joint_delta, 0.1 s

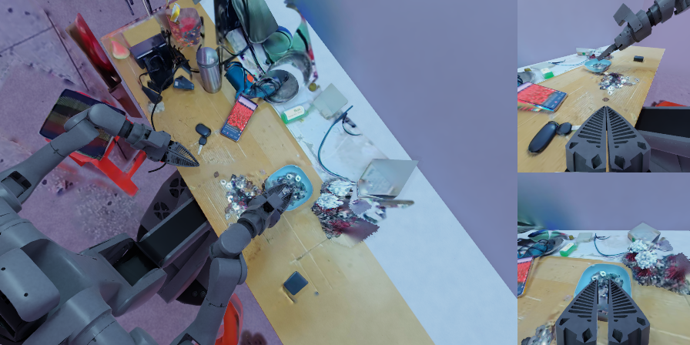R joints -95 -19 -5 -134 55 -59 -47, 549 -192 65, 79 1 -62, -6 -99 -8, 23. L joints 104 31 -7 -118 -2 23 -68, 409 98 43, 32 -78 -54, -93 -37 -1, 0. Camera 309 -287 1294, 18 16 -97, 68 -73 0

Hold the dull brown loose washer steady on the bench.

R514512499515489494508500 L478527525531472478511500
